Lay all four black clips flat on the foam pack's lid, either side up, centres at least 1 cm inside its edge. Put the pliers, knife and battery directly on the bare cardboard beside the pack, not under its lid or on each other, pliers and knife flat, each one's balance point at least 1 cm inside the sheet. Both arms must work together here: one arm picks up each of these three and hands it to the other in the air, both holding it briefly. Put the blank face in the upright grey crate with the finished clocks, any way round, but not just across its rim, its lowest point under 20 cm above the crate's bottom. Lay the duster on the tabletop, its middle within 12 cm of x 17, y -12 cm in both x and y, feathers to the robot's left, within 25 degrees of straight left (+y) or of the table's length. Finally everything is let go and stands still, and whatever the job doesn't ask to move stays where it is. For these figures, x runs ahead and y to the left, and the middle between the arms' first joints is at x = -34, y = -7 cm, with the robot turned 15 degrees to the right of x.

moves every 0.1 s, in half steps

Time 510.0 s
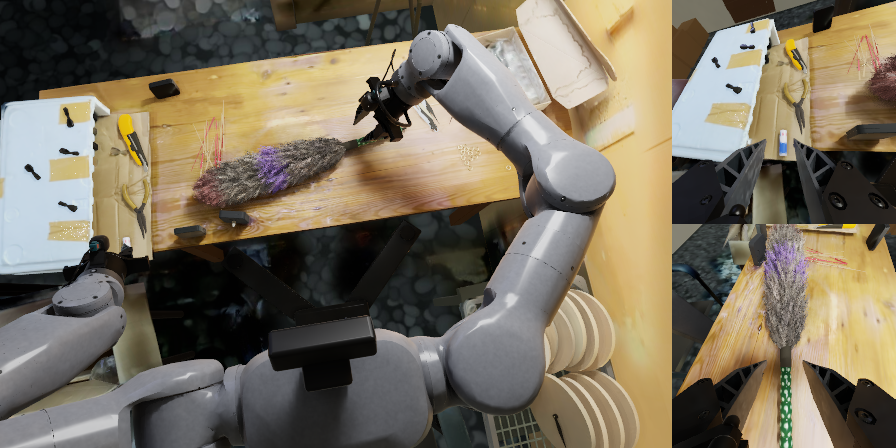C578 R510725348446582481467500594041e583655296 L387721282470579553596524517031e396600212

R502488502
hold
hold
hold
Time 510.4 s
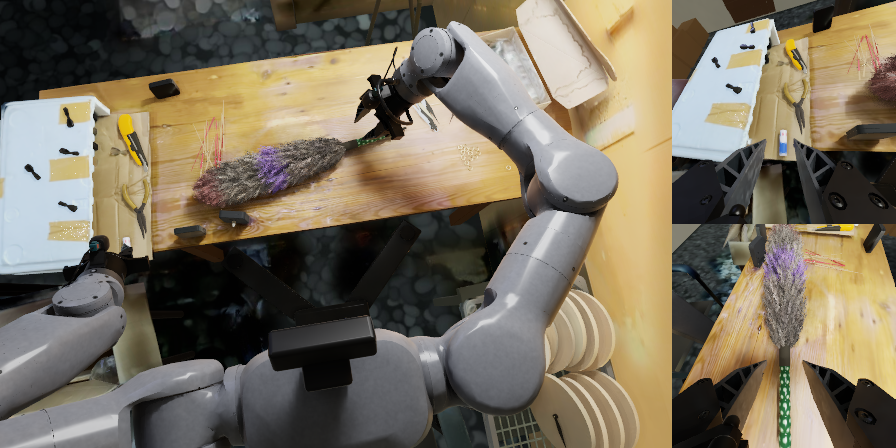C578 R510724348446582481467500594041e584654296 L387721282470579553596524517031e396600212

hold
hold
hold
hold
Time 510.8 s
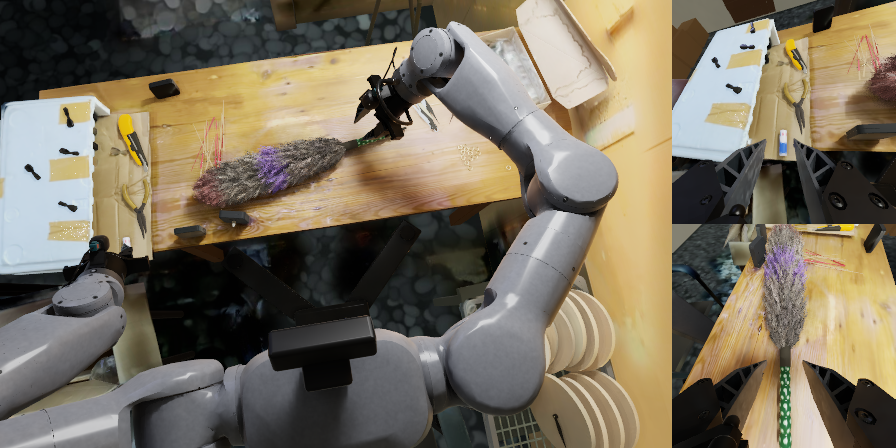C578 R510724348446582481467500594041e584654296 L387721282470579553596524517031e396600212

hold
hold
hold
hold
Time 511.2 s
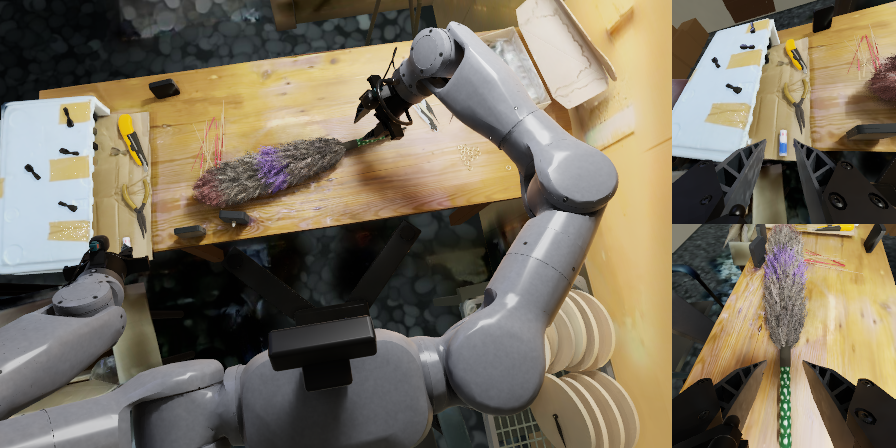C578 R510724348446582481467500594041e584654296 L387721282470579553596524517031e396600212

done
